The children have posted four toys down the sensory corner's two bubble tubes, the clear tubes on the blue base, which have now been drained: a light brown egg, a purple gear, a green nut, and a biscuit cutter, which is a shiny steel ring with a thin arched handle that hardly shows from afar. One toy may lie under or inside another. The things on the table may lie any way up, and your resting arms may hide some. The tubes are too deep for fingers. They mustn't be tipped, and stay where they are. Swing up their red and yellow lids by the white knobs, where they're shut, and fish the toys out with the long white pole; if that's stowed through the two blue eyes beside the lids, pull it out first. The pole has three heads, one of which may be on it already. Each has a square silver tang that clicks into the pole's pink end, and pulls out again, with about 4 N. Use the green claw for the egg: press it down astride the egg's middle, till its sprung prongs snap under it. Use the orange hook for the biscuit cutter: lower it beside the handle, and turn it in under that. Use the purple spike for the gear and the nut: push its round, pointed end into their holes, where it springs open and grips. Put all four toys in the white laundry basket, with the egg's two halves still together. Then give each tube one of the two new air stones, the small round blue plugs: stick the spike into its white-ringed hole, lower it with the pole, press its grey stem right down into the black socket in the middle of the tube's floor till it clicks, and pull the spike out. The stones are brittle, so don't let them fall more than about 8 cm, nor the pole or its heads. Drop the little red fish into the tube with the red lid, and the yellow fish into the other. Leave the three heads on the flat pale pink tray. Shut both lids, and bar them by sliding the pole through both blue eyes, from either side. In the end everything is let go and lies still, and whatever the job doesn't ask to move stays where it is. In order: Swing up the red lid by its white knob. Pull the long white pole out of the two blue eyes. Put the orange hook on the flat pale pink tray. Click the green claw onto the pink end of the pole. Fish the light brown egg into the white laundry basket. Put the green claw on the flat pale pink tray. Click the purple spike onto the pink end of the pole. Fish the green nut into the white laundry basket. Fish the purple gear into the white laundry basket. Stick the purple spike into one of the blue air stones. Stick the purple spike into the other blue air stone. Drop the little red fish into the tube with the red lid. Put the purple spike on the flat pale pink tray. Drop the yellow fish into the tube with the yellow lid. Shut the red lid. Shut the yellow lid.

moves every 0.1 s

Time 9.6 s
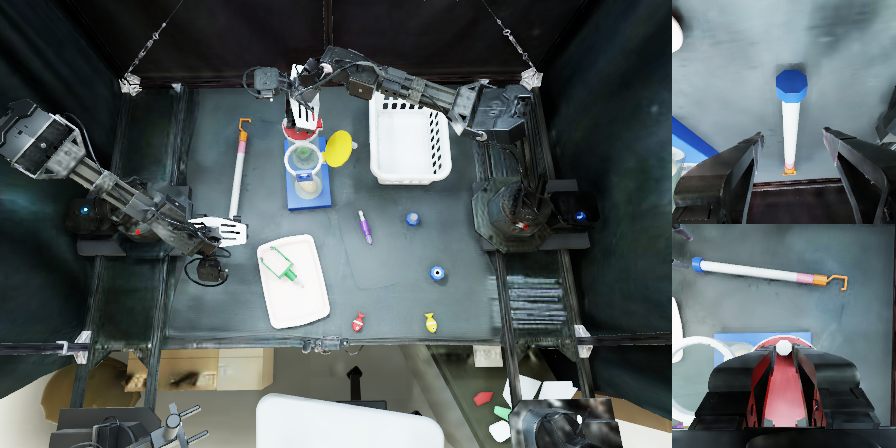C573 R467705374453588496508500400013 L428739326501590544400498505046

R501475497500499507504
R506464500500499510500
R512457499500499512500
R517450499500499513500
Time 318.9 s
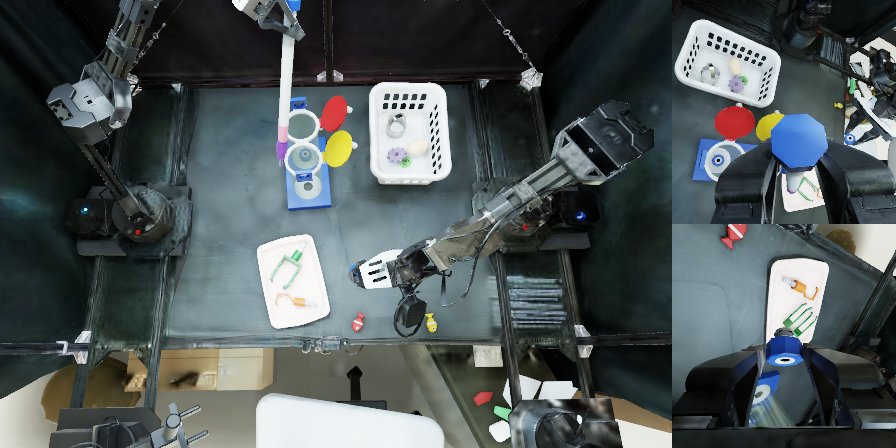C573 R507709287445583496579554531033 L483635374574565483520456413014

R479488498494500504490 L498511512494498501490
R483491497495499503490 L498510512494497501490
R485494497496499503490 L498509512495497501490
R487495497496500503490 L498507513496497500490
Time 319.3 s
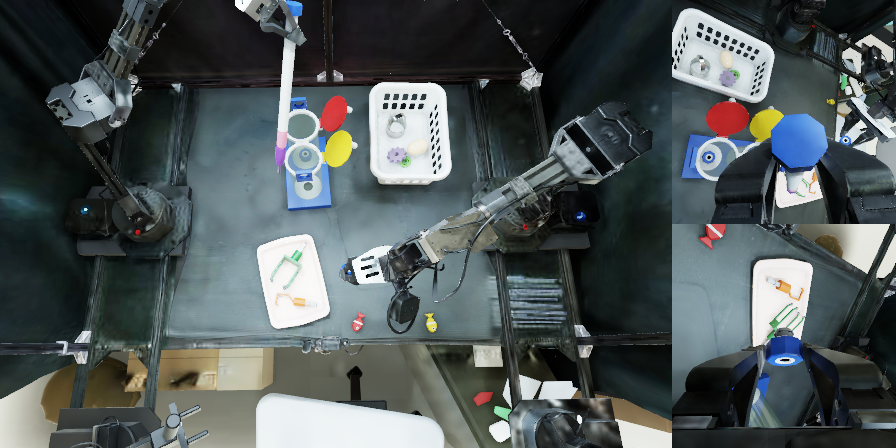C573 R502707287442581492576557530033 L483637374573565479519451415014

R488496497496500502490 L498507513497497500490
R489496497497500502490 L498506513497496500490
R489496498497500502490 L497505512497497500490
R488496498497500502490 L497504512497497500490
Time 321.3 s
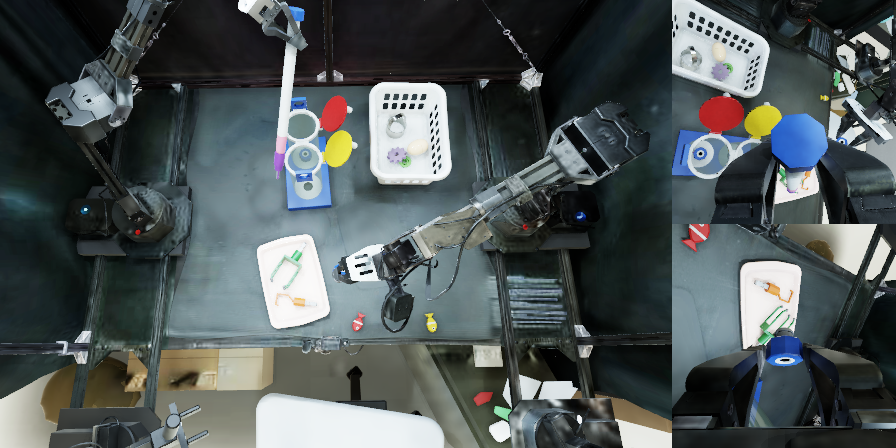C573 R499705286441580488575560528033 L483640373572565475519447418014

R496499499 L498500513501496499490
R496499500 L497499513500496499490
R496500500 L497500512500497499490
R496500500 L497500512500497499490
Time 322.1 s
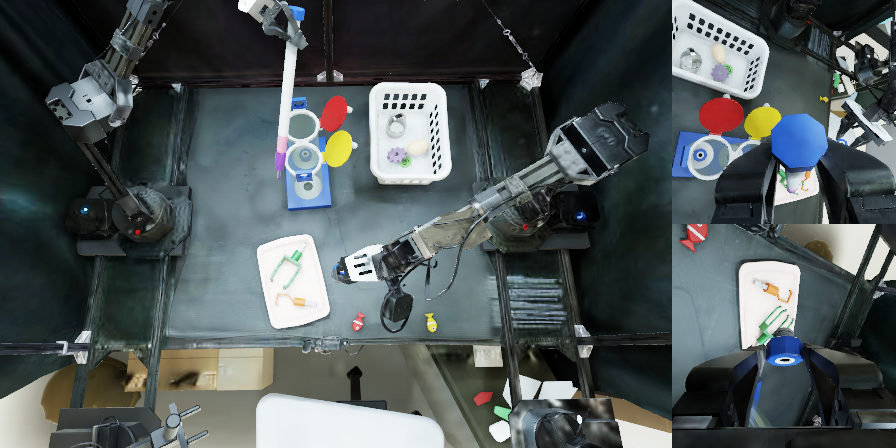C573 R499705286440579488575560528033 L483639374572565475519447418014

R498500499 L497500513501496500490
R498499500 L496500512500497500490
R498499500 L496500512500497500490
R498499499 L497499511500497499490
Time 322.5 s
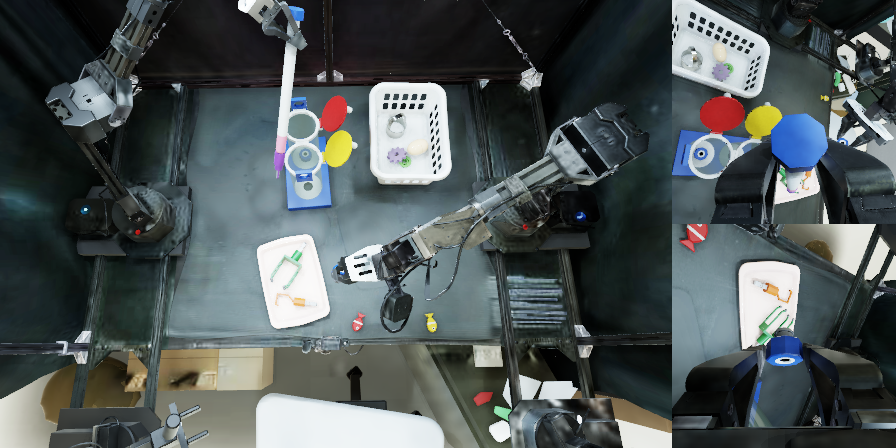C573 R499705286440579488575560528033 L483640374572565475519447417014

R498499499 L498500513500496499490
R498499500 L498500512500496499490
L498500512500496499490
R498499500 L497500512500497499490
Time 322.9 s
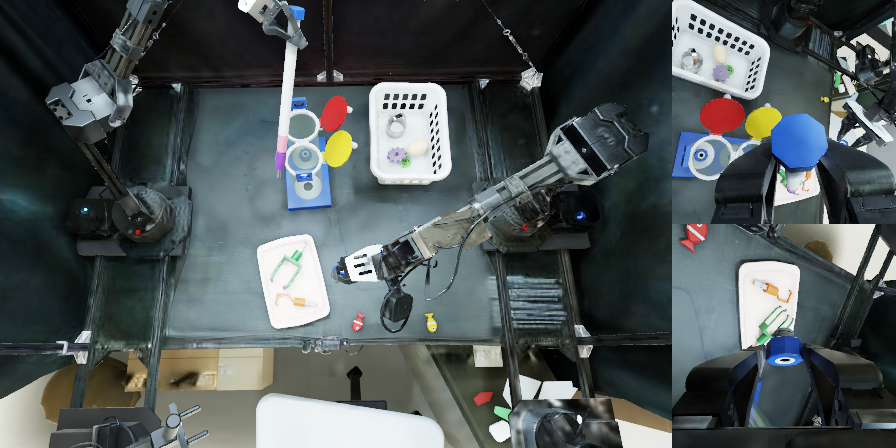C573 R499705286440579488575560528033 L483639374572565475519447417014

R498499500 L497500512500497500490
R498499500 L496501513500496500490
L497500512500497499490
R498499499 L497501512500496499490
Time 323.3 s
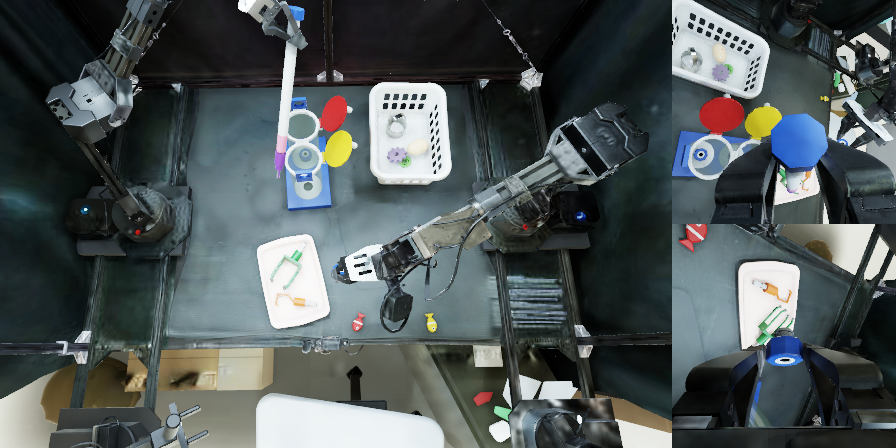C573 R499705286440579488575561528033 L483640374572565475519447417014

L497500513500496499490
L497500512500497500490
L496500512500497500490
L496499512500496499490
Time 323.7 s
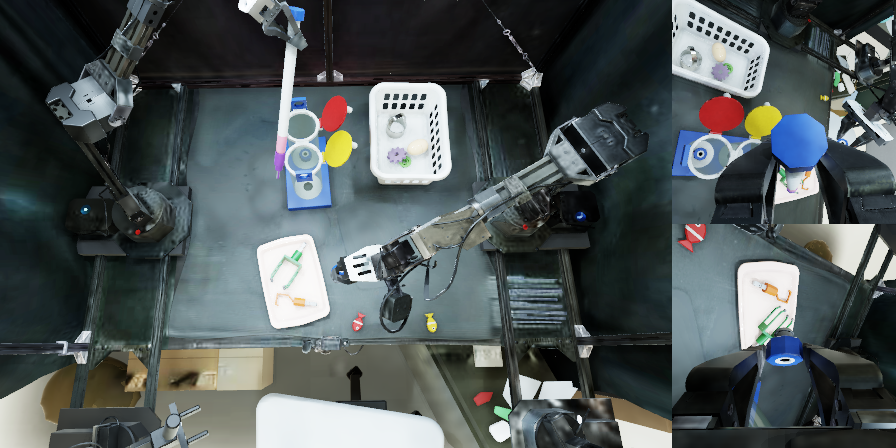C573 R498705286440579488575561528033 L483640374572565475519447418014

L497498512501496499490
L497499513501496499490
L496499512501497499490
L497500511500497499490
L497500511500497499490
R486494499496498503490 L498506508494498500490
R472488498491497506490 L500512505489499501490
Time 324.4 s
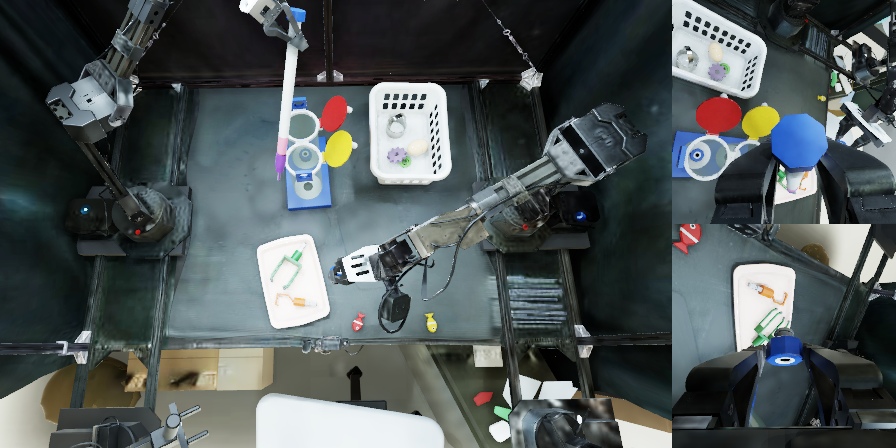C573 R496704285439578484573563527033 L484640373572564472518444419014

R465486499489497507490 L500515504486499502490
R464484498488498508490 L501518504485499502490
R464482495488498508490 L501521503484499502490
R463480493488498508490 L502522503484499502490
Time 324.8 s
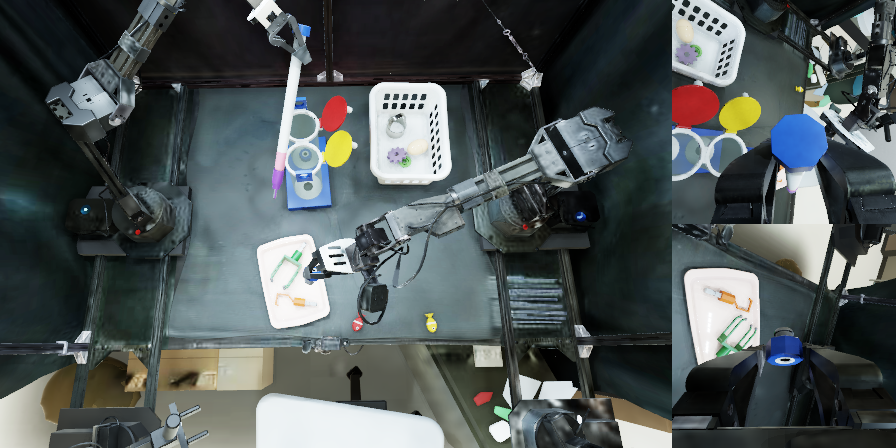C573 R483698284433569472566572521033 L485646369569559459517431429014

R475486496492499505490 L500514506489499501490
R475485496491499506490 L499513505489499501490
R470481494491498507490 L500518503487499501490
R465479494489498508490 L500521501485499501490
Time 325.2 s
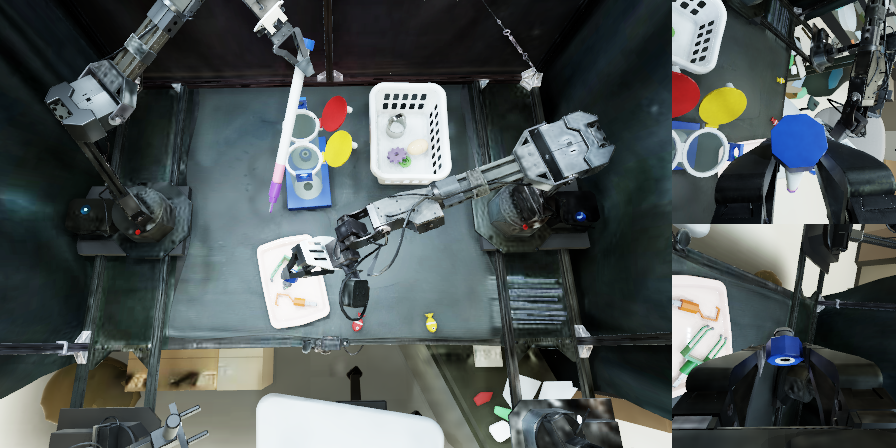C573 R472693282429561464559579515033 L486651366567554449516422440014

R475483497492500506490 L500515505490499500490
R475483496492500506490 L499514504490499500490
R471479493491499507490 L500517501488499500490
R467479494490498508490 L501520500486499500490
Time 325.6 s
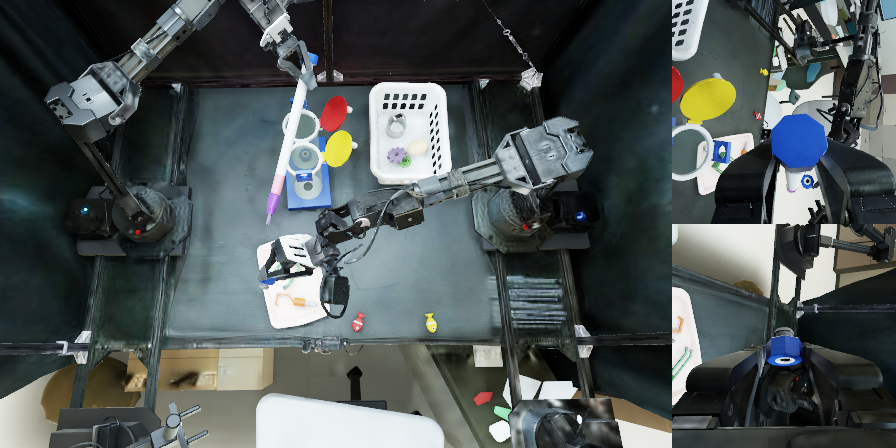C573 R462688280426551457553584509033 L487657363565547440516414451014

R475483497492499506490 L500514502490499499490
R485484506493500504490 L500516500489499500490
R493485509494500503490 L500516498488500500490
R496486511495500503490 L500517498488500500490
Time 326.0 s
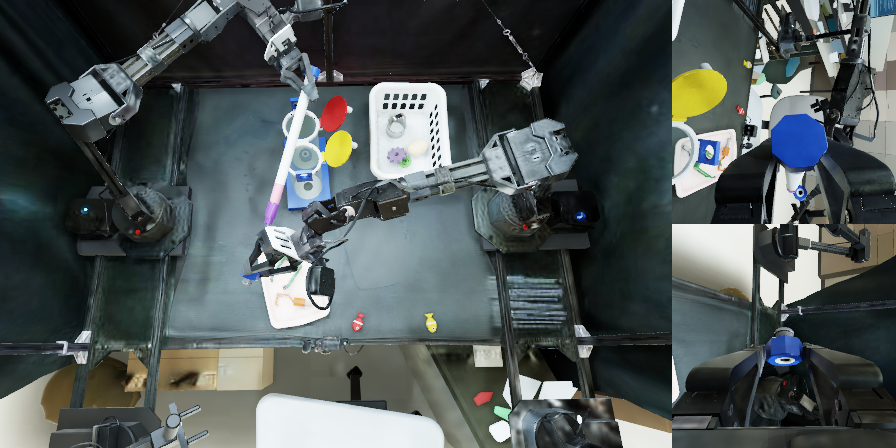C573 R457684281424545454549587504033 L487661361564539434515409460014

R497489511496500502490 L500515498490500500490
R500491505497500502490 L500510502493499500490
R501491501 L499508502496498500490
R502493499 L497506502497498500490
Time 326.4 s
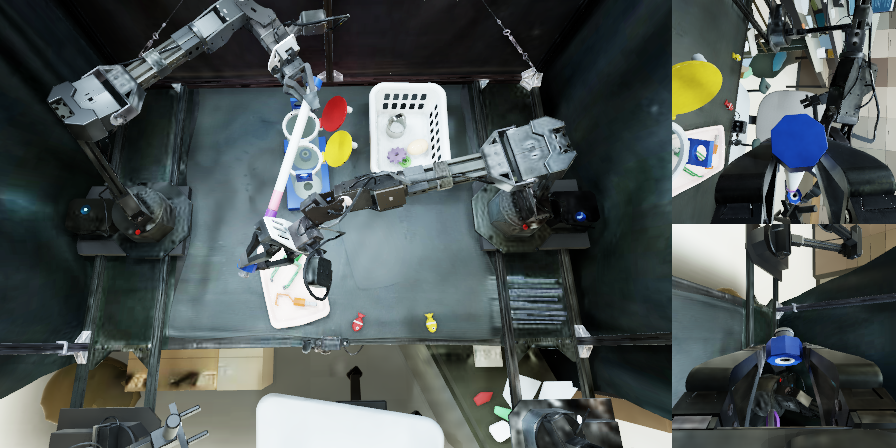C573 R455682285423542453548588501033 L488665358562534430515406468014

R502496498 L496504501498498499490
R502495498 L496501501
R502495499 L495499501500497499490
R502495499 L494498501500497499490
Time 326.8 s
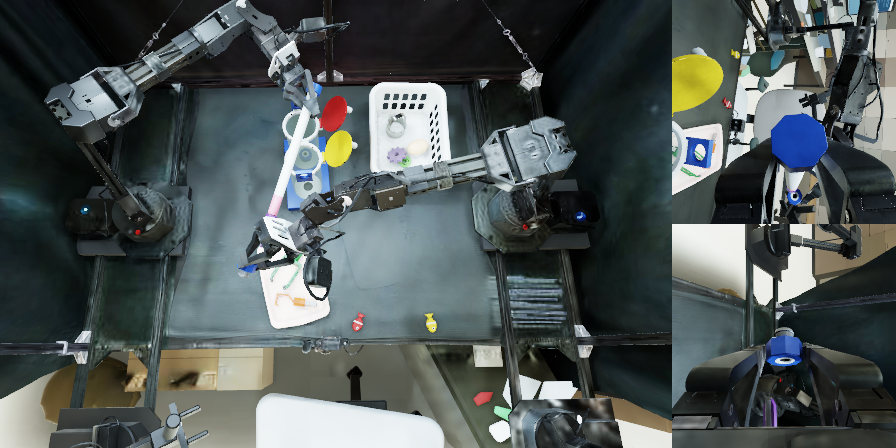C573 R455682285423542453547588501033 L487667356562533429515406470014

R503495498 L494497500
R503495498 L495498502
R503495498 L496498505
R503495498 L497498506
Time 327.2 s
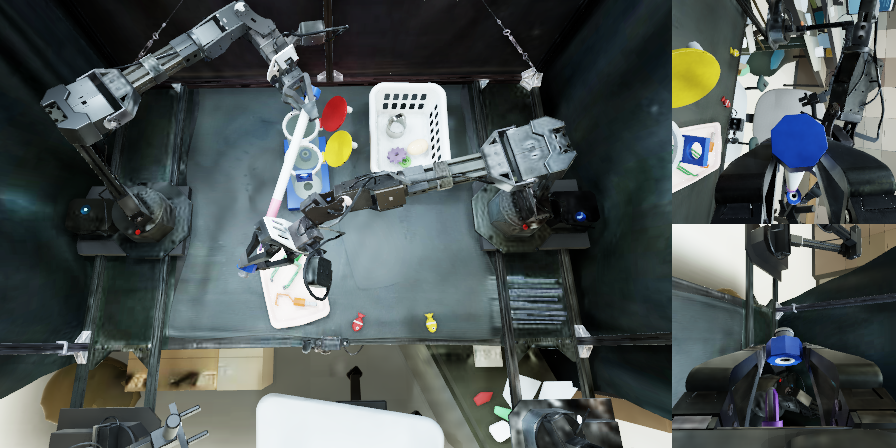C573 R455682285423542453547588501033 L487667354562533429516406470014

R502495499 L497497507500498498490
R503495499 L497497507
R502495499 L497497507
R502495499 L497498507
R503496499 L497497507
R502495499 L497498506
R502495499 L496498506
R503496498 L497499506
R503496499 L497498506
R502495499 L497498506
R503495499 L497498506
R502495499 L497498506
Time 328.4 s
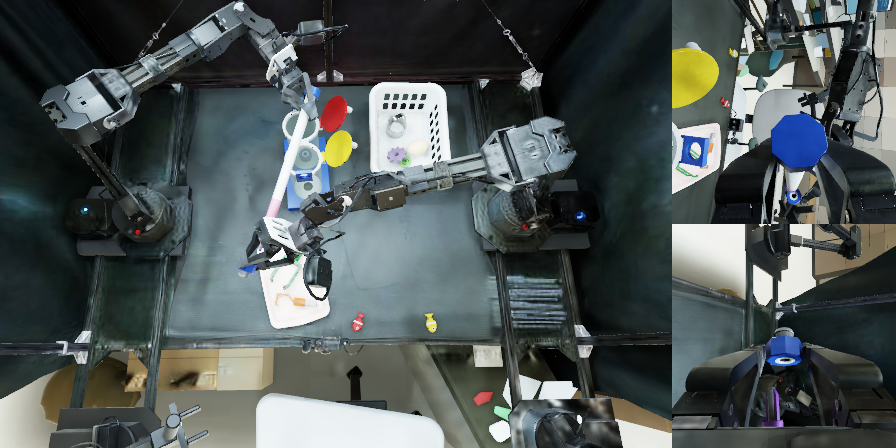C573 R455682285423542453547588501033 L487666354563532429515406470014

R502495499 L498498506
R503496499 L498499505
R502495499 L498499505
R502495499 L498498505
R503496499 L498499505
R502495499 L498499505
R503495498 L498498504
R503496499 L498499505
R502495499 L498498505
R503495498 L498498504
R502495499 L498499505
R502495499 L498498505
R503495498 L498498505
R503496499 L498499505
R507497501499498500490 L498499505
R511499503499497500490 L499498505
R513501505499497499490 L498499505
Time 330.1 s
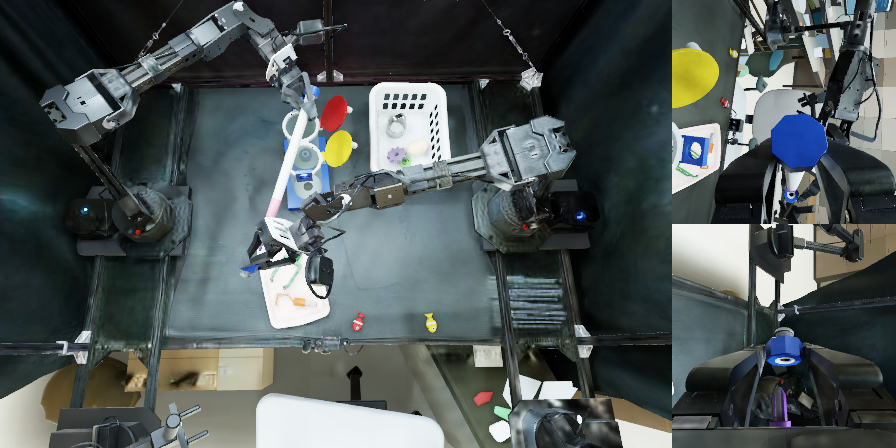C573 R456684285424543451548588502033 L487666354563532429515406470014

R514496505 L498499505
R513492503499498500490 L498498505
R512491501 L498499505
R511490503 L498499505
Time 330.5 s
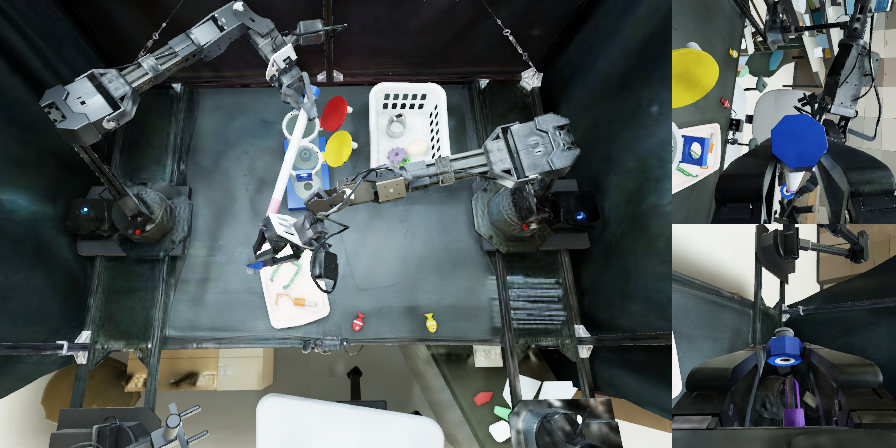C573 R458685287425544450549587503033 L487666354563532429515406470014

R509489504499498501490 L498498505
R508489505 L498499505
R507490504 L498498505
R507490501 L498499505
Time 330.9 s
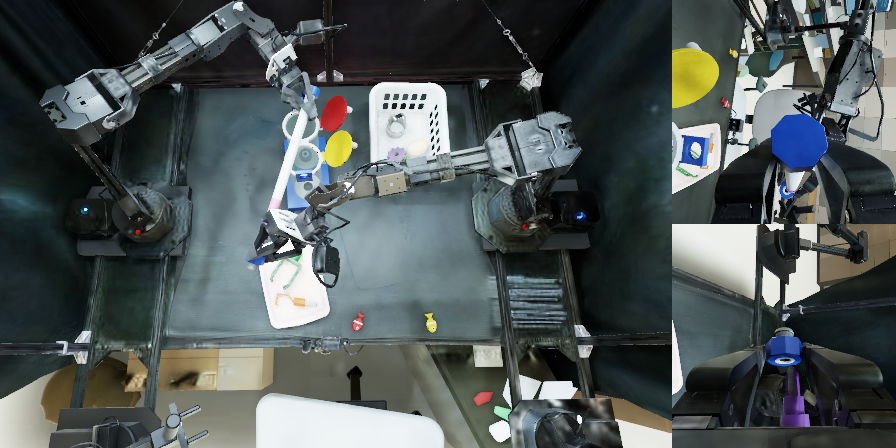C573 R458685289426544449549587504033 L487666354563532429515406470014

R508491498 L498499505
R508490497 L498499505
R507489498 L499499505
R507490498 L498498505
R506489499 L498499505
R507490498 L498499505
R507489498 L498499505
R506490499 L498499505
R506490498 L498499505
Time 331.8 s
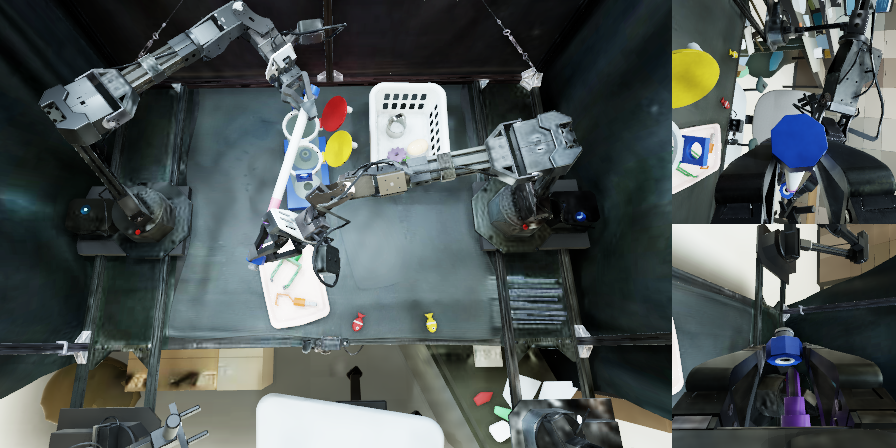C573 R459685289426544449549587504033 L486666355563532429515406470014

R506491499 L498499503
R506489499 L499499502
R506490499
R506490499
R506489499
R506490499
R506490499
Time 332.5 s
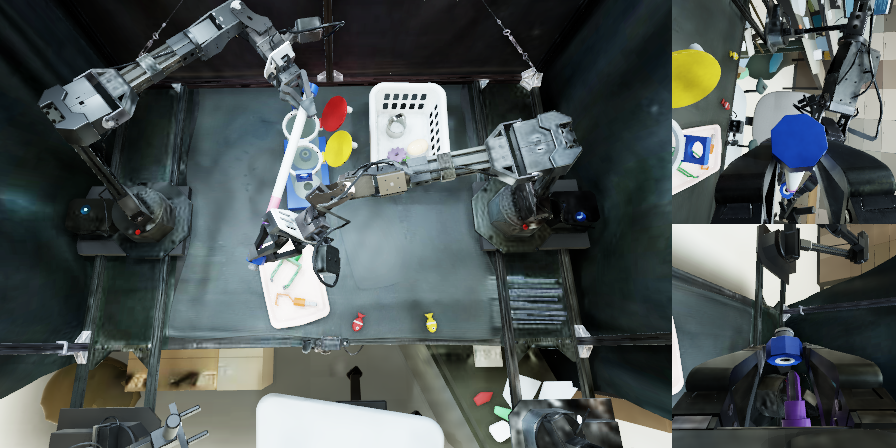C573 R459685289426544449549587504033 L486666356564532430515406470014

R506491499
R505493499
R503496499
R502498499
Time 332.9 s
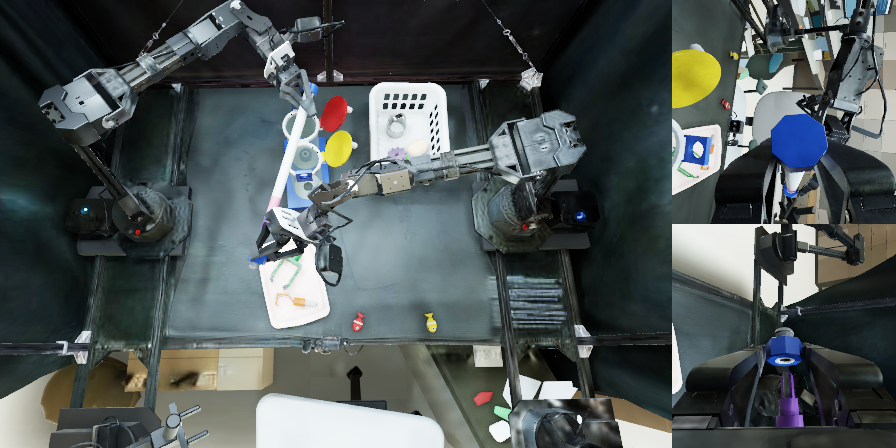C573 R460683289425543449548588503033 L486666356564532430514406470014

R503497499
R502498499
R502498498
R502498499
R502497499
R502498499
R502497499
R502498499
R502498499
R501499499
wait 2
R501500502
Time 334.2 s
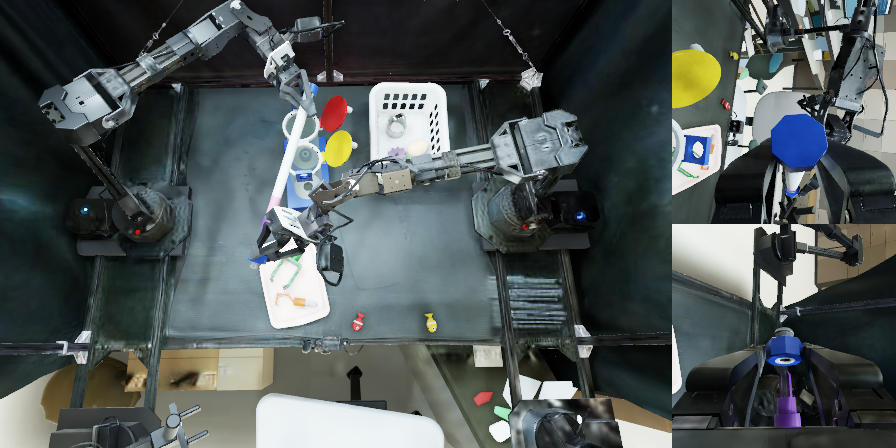C573 R460683289425543449548588503033 L486666356564532430514406470014

R501500504
R500499505
R500498507
R501498507
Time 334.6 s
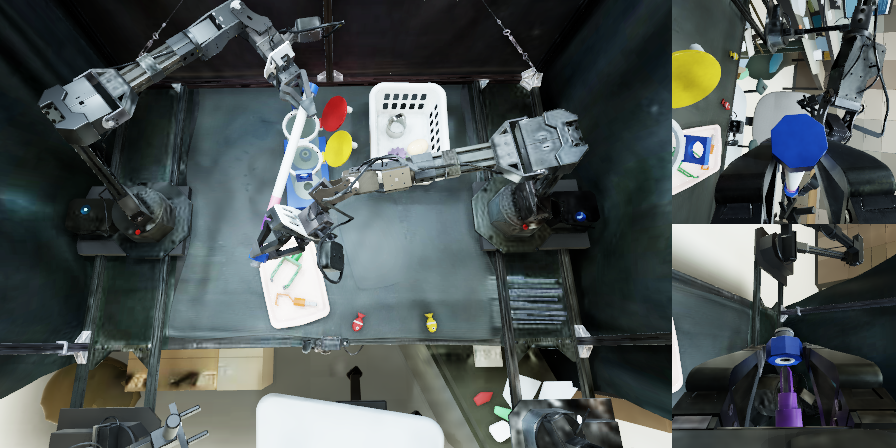C573 R460683290426543448548588503033 L486666356564532430514406470014

R501498506
R501498506
R502498506
R501499506
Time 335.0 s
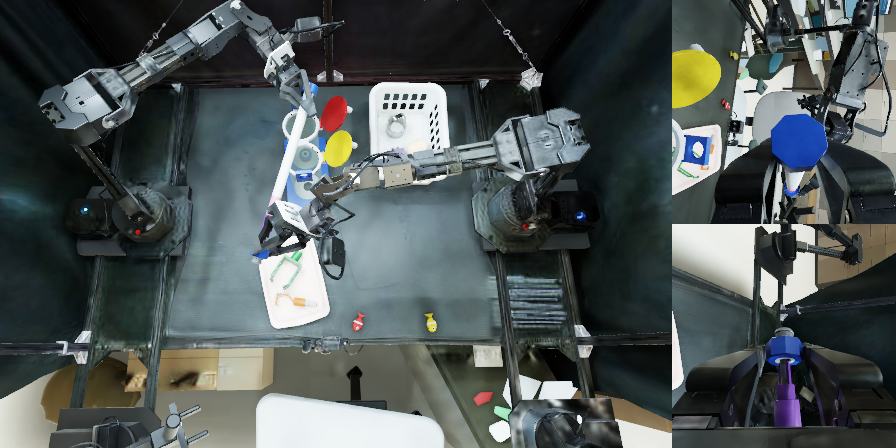C573 R461682291426543448548588503033 L486666356564532430514406470014

R500499505
R500499503
R500500502
R500499502
R500499502
R500499502
R500499502
R500500502
hold
R499500502
R499500502
hold
R500499506 L500500498
R500498511500501500490 L501500497
